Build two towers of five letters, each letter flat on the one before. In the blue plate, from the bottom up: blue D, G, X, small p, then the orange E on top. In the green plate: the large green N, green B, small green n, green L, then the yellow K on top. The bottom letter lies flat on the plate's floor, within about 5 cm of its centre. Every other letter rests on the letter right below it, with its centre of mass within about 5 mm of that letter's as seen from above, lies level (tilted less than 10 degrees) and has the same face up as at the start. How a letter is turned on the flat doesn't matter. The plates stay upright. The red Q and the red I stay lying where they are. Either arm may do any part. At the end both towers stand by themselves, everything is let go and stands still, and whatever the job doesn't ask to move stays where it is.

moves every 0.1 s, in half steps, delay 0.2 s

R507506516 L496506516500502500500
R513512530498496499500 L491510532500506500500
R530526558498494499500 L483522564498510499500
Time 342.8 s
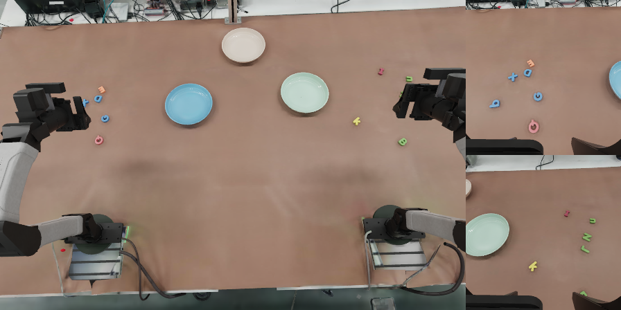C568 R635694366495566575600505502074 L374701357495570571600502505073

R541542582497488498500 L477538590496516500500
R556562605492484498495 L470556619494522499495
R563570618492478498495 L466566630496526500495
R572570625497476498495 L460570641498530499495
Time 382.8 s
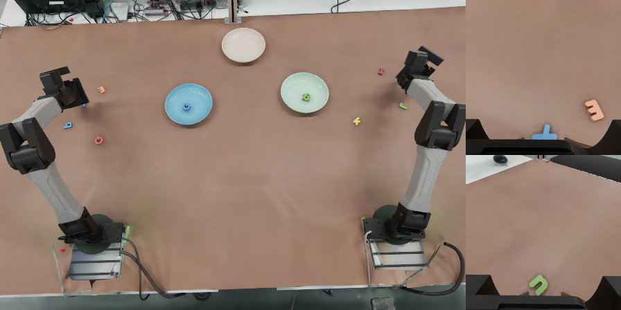C568 R687749435565549559567501426043 L340749407477571566594499534052

R511500522507500499500 L499542506
R510500515 L501546503494498499500
R508496514505500498500 L503548499492498498500
R508494514507500499500 L501548498492498498500
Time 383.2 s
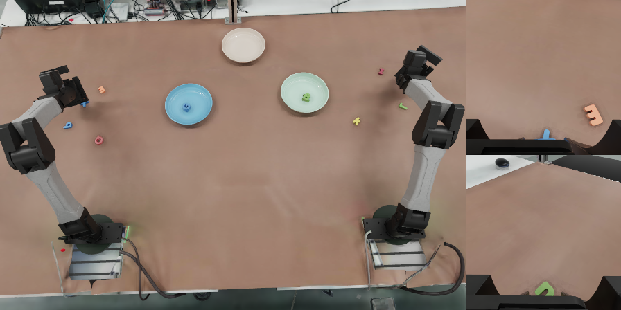C568 R688752437565548559567501426043 L340748409476569568594498535052

R508496514 L501544498492498498500
R508502511504500500500 L501538498492498498500
R507506508 L502520501
R507504508 L502500505
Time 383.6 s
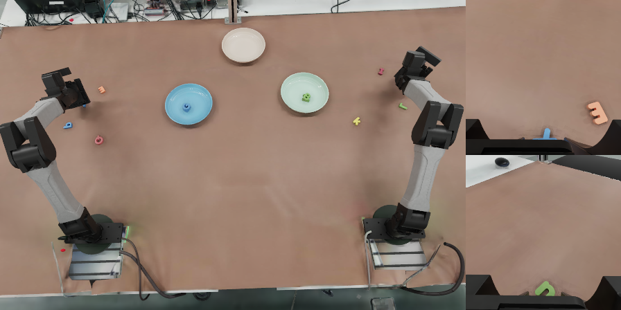C568 R688753437565547560567502426043 L340754408476572565594499535052

R507498508 L502492505
R507496508 L502492505
R507496508 L503494504
R507496508 L502496501
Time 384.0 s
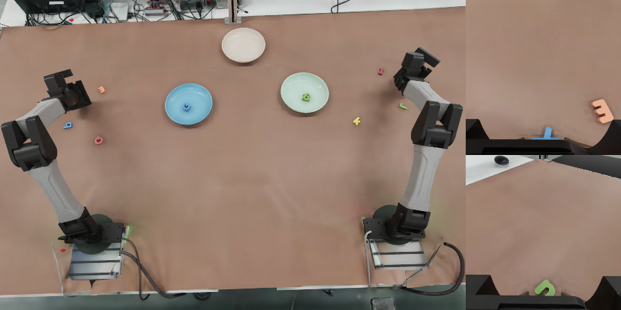C568 R688754437565548559567502426043 L340754408476572565593499536052

R507496508
R508496507 L502504497
R505496507 L502504497
R503494506 L502504497
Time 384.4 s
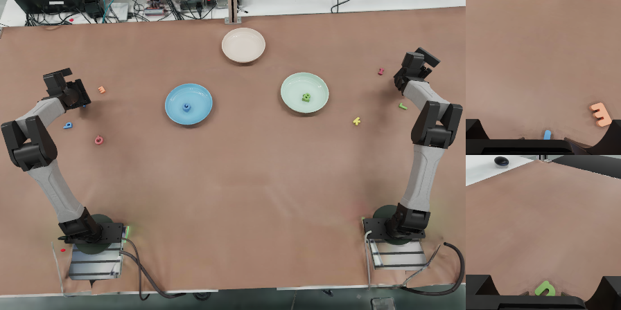C568 R688754437565547560567502426043 L340753409476571566593499536052

R502496505 L502502497
R498496503 L502502497
R498496503
R496496503
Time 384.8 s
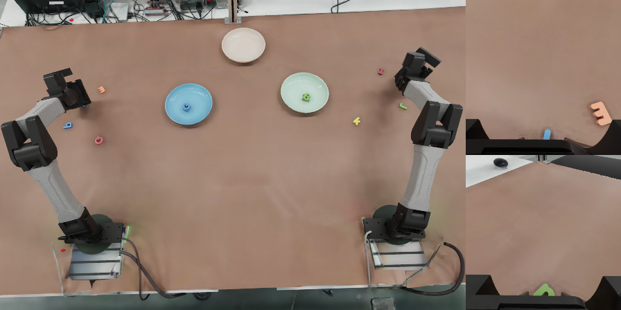C568 R689754438565547560566503425043 L340753408476572565593499536052

R496496503
R497496501
R497496501
R497496501
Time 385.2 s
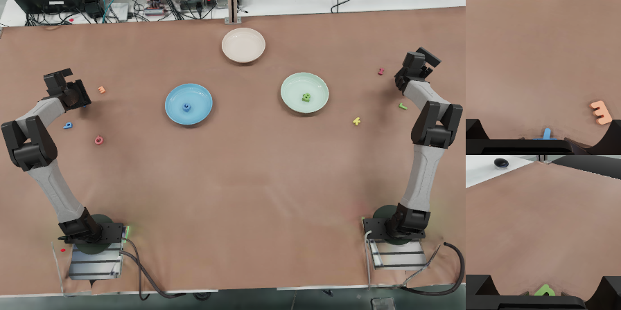C568 R689754438565547560567503426043 L340753408476572565593499536052

R499496502
R500496500
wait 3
R498498499498500499495 L500500500502500501495
R498498499498500499495 L500500500502500501495
R500498500498500499495 L500500500500500500495
R500498500498500499495 L500500500500500500495
R498498499498500499495 L500500500500500500495
R499502497498500499495 L500500500500500500495
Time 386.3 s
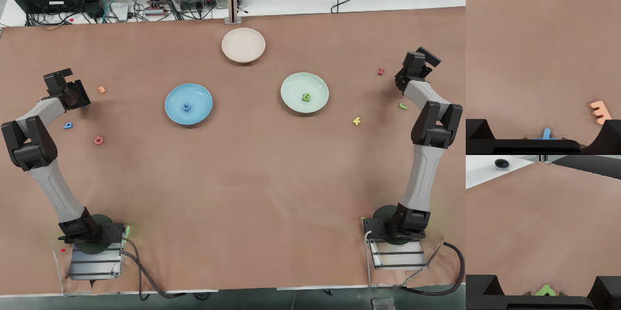C568 R689753439565546561567504426031 L340753408476572565593499536043

R498506495497500498495 L500500500500500500495
R498506495498500499495 L500500500500500500495
R498506495498500499495 L500500500500500500495
R500506496498500499495 L500500500500500500495
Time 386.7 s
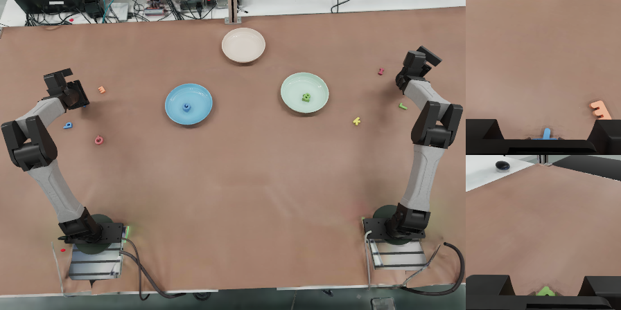C568 R689753439565546561567504426025 L340753408476572565593499536036

R500506496498500499495 L500500500500500500495
R500506496498500499508 L500500500502500501508
R500506496
R500506496
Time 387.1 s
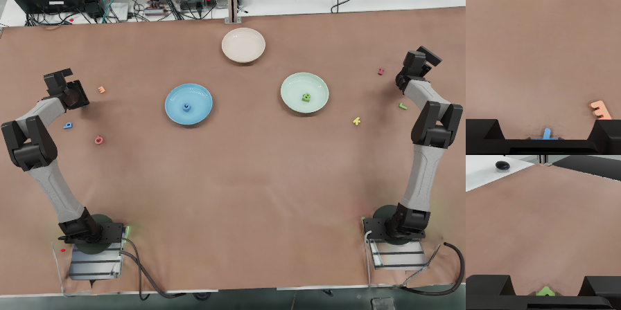C568 R689753439565546561567504426025 L340753408476572565593499536035

R500506496
R500506496
R501504494
R499504493
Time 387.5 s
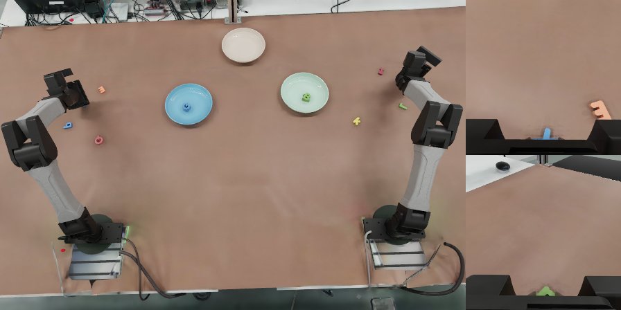C568 R689753439565545561567504426025 L340754408476572565593499536035

R498504495
R498504495
R498504495
R498504495
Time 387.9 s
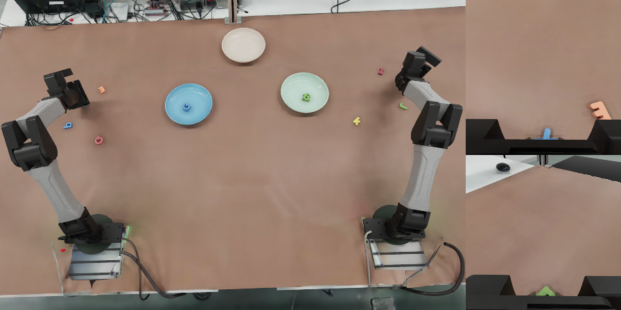C568 R689753439565545561567504426025 L340754409476572566593499536035

R498504495
R498506495
R499486497499500502500 L500482500502500501500
R500468500502500501500 L498464503504500500500
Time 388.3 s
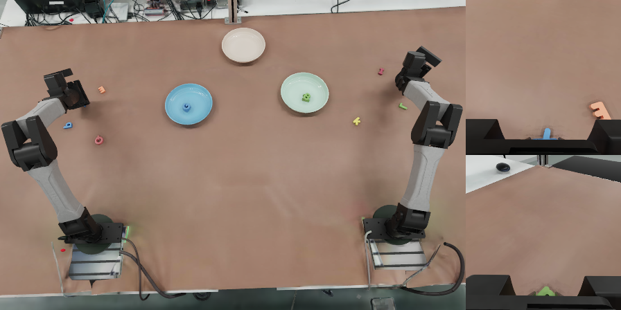C568 R689753439565545561567504426025 L340754409476571566593499536035

R498430503507498499500 L501430507512502502500
R493394508514498499500 L502394513519502504500
R461354517520488497500 L534356521522508505500
R431318530530478496500 L562326532525516505500
R386316535530464496500 L607338534519524504500
R346332538527452497500 L635360537512532502500
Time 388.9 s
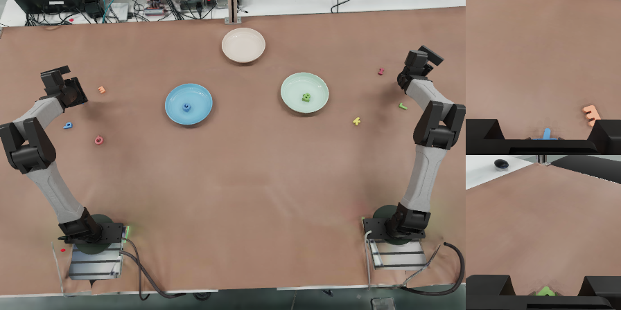C568 R688746436565547561568502426025 L343743410476567570594498533035

R321370533522444498500 L653396526504536500500
R316402526517440498500 L658426513497536501500
R322426515514440499500 L657446498493536501500
R327430511516440500500 L654452495493538501500
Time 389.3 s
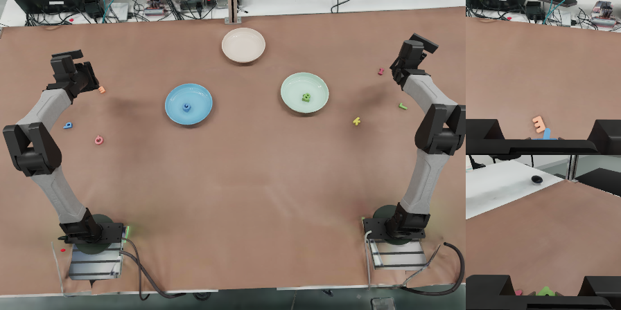C568 R662731436548545575583503445025 L367730416489563577599498516035

R327422506520440502500 L653456489496538500500
R323410504524438502500 L653464485494538499500
R321404496526438503500 L656474475493538501500
R320404491527438506500 L658476471491540500500
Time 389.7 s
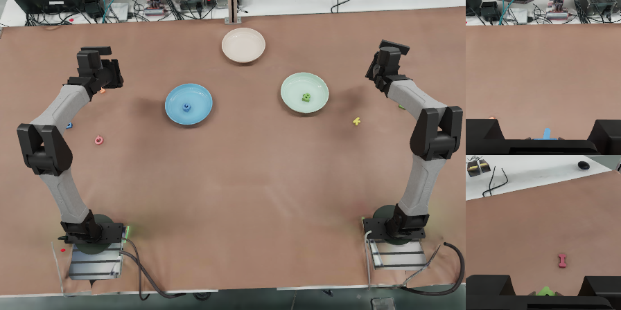C568 R635735431525552582596500471025 L393726415503566575600499497035

R323408481526436507500 L658486463491542500500
R325414473526436507500 L657496457488542500500
R334424465523438508500 L647512450487540502500
R339428460523438508500 L640522446486538504500
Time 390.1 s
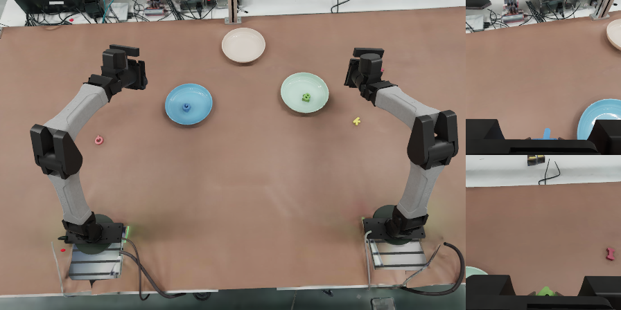C568 R609733422498554584600501502025 L419722410517566573597500477035

R354436462522444510500 L622528447487534502500
R368444465524448511500 L608530450487532502500
R395452478524458511500 L582532461490526501500
R413460488525466512500 L565534470493522501500
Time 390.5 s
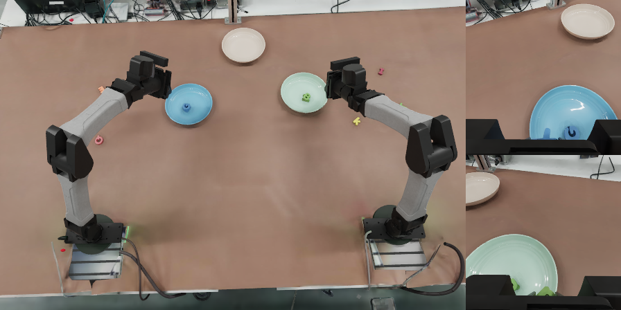C568 R588736409475557578596502529025 L440726401528570566592500460035

R437458506527476513500 L542536482494516499500
R450456520528484516500 L526540490494512499500
R461442533528488516500 L515538497496508500500
R466436536528492516500 L511530501497506498500
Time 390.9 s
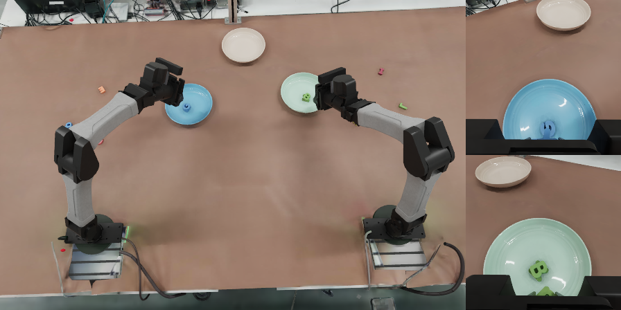C568 R581742403466559574591502541025 L447729396532571562589500454035

R469436535526492515500 L511518504499506497500
R471440532524494514500 L512508507500506496500
R472444530523494513500 L514506508500506496500
R474444529521494512500 L512506507500506496500
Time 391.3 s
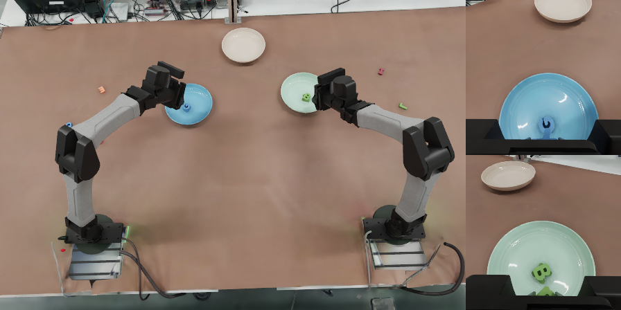C568 R580740404464556575591503542025 L447732395531573561589500454035

R475448528519496511500 L512506507499506497500
R480454523518496508500 L509502505
R484458521515498506500 L506496506
R488466516511498504500 L503486506
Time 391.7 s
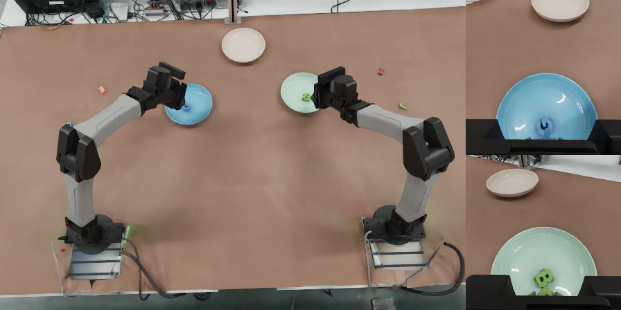C568 R578738405461551576590503544025 L448735395533573559588499452035

R492474509507500504500 L502482508
R495480509 L502484505
R499486506 L498492503
R499490502 L497498501
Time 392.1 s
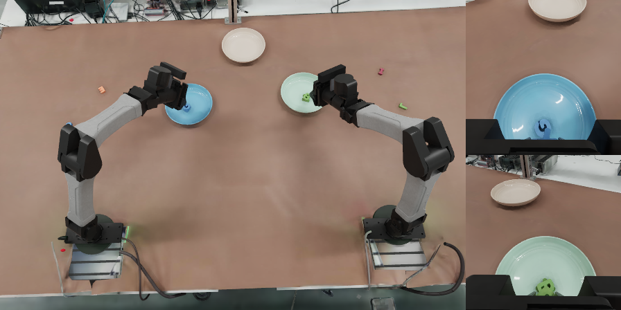C568 R576735407460547578589503545025 L449733396535572560587499451035

R500496500
hold
hold
hold
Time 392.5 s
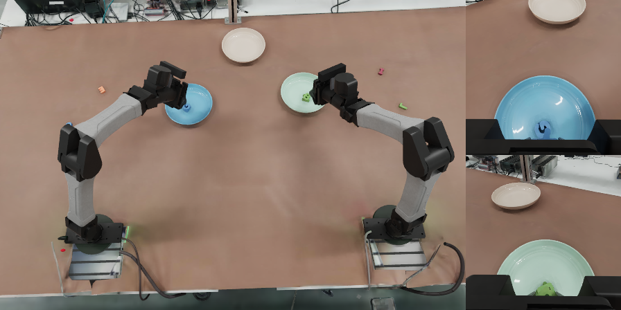C568 R576734407459546579589503545025 L449733396535572560587499451035

hold
hold
hold
R503504499
R503504499
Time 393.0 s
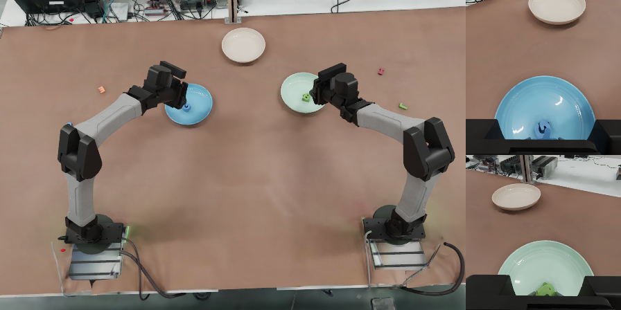C568 R576733407459546579589503545025 L449733396535572560587499451035

R503504499
R496520511500500500500 L503516511503500499500
R488534525502500501500 L508532523505500498500
R488534525 L508534523
R487556527 L510544524
R491578520 L509542521
R492588518493500496500 L509536521
R491586516493500496500 L507532520
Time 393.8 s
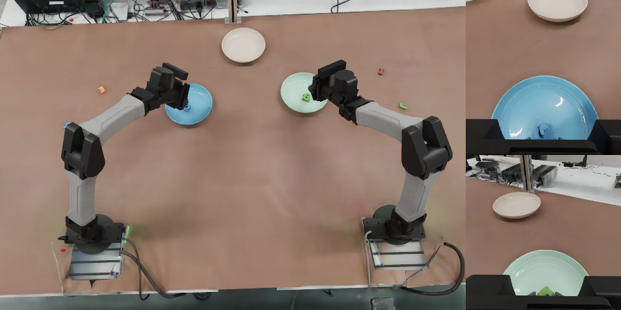C568 R574732411458542581589503545025 L450738398535572560587499451035

R493566512 L506522517
R496558507 L502518513
R498554503 L502518508503498499500
R499560502495500497500 L499522506
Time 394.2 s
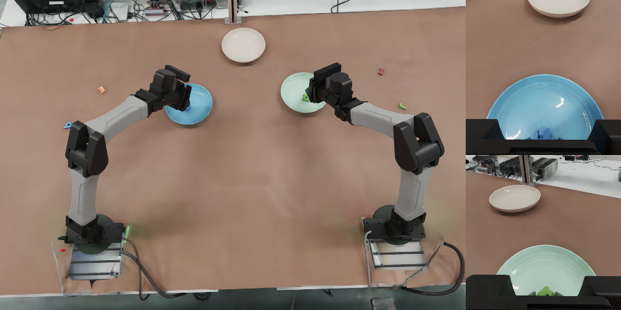C568 R573738413459543580589503545025 L451742400535572560587499451035

R501570498491500495500 L496528503500500500500
R503580495488500493500 L496534500497500501500
R504580493488500493500 L495538497
R504572493490500494500 L493538496
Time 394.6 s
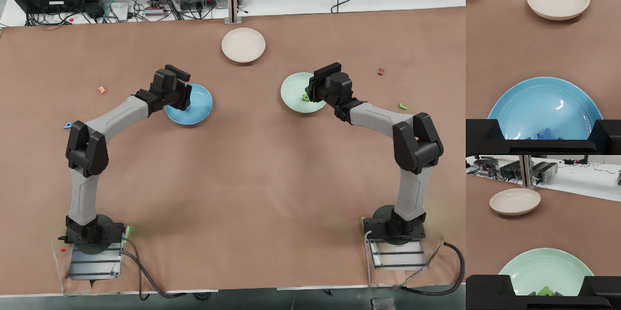C568 R573738413458542581589503545025 L451742400535571561587499451035

R503566495491500495500 L493534496
R503562495491500495500 L495530497
R503562495491500495500 L495530497
R504564493491500495500 L493530496
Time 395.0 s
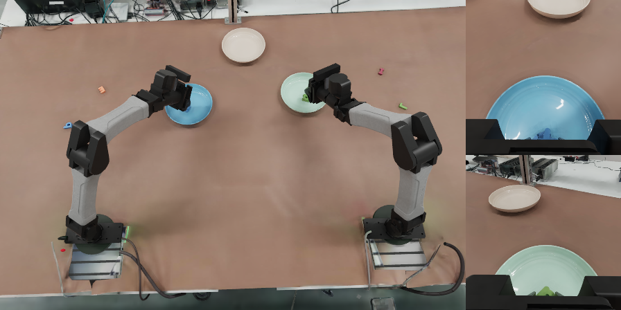C568 R573739413458543580589503545025 L451743400535571561587499451035

R504564493491500495500 L493530496
R504558493491500495500 L494528494
R504542493493500496500 L495520497
R503518495 L498508499
R502504497
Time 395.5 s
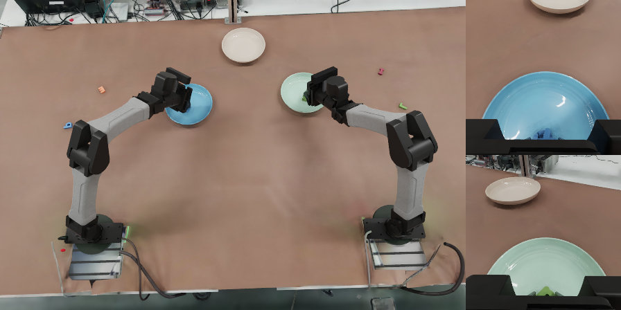C568 R573746413459546579589503545025 L450747399534573560587499451035

R502502497 L501496503
R502502497 L500496500
R502502497
hold
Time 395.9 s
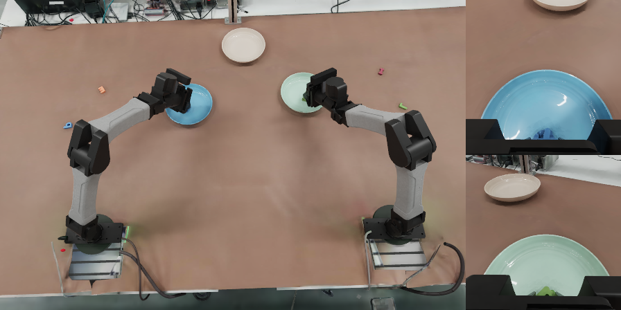C568 R573747413459546579589503545025 L450747400535572560587499451035

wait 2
R501500498500500500514 L501498498500500500514
R501500498498500499514 L500498500500500500513
R501498498500500500509 L500498500500500500508
hold
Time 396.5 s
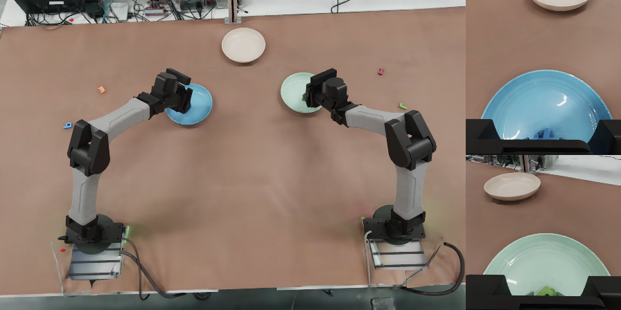C568 R573747412459547578589503545042 L450747400535572560587499451051

hold
R502496501
R500496500
R501478503503500502500 L502480501503500499500
R499458506507500504500 L503462504506500497500
R504422509512502507500 L497426505512498495500
R509386512517504510500 L492390509517498491500
R553362520516514509509 L447366521519492490500
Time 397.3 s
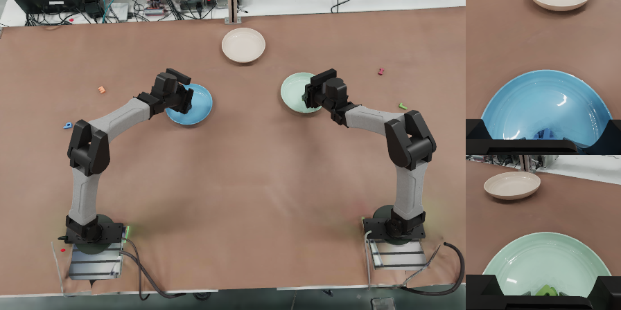C568 R573747412459547579589503545038 L450747400535572560587499451049

R597356527510526506509 L404350529521486491500
R642390524499536502505 L357372530515478494500
R680430523487546499500 L334404526510476499500
R695466513476552498500 L329446510501476503500
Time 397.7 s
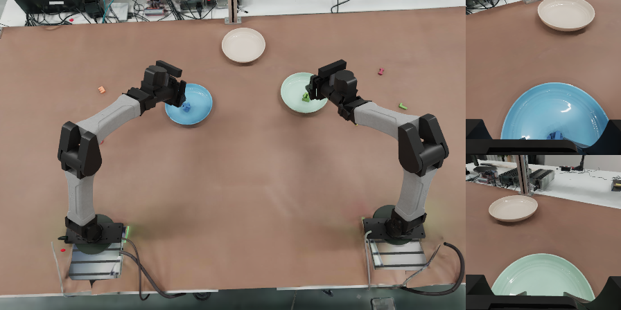C568 R581727415462537585592503540048 L440731405534565568590498457049

R693482500471552498500 L338472494495480504500
R683482488473552499500 L346480480494480503500
R680472481477552501500 L347476474494482503500
R680464473478554502500 L345468466496480503500
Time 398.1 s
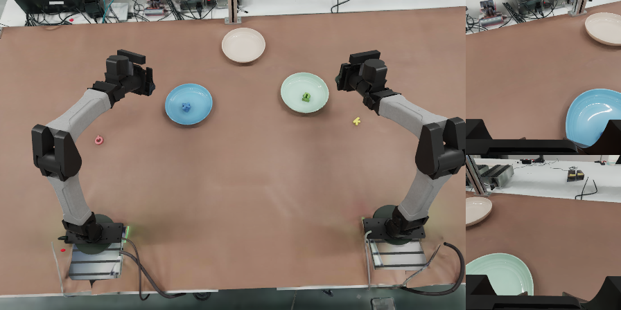C568 R610727418484548586599504516046 L411728409522565573596499472049

R682460466480554503500 L344462463496480503500
R680466456480556503500 L347464454496480503500
R677474446479556504500 L351468447496480503500
R664490436479556504500 L356474433495480502500
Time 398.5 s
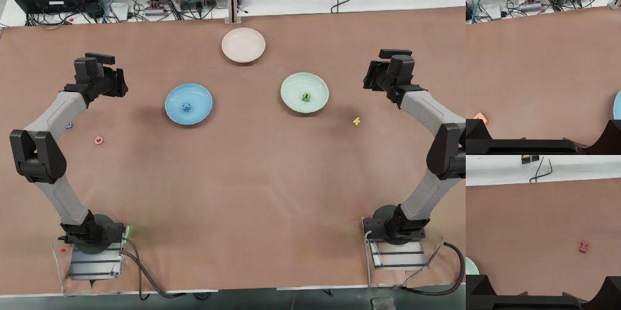C568 R638727415505558581599504490046 L384727406511567573599499486049

R655502431478554506500 L360478426495480502500
R628518434483546506500 L364480419496478500500
R608532439485540506500 L368484412496478500500
R576546451491530504500 L380494408496478500500
